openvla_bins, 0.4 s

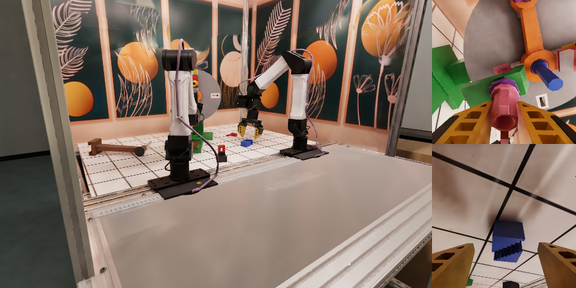R 172 -41 1231, -16 99 7, 84 17 -51, 67. L -102 -165 1153, 0 -28 96, 29 -92 -26, 22. Camera 328, 0 -96 -26

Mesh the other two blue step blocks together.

123 128 121 151 24 101 206 128 128 128 128 128 128 32
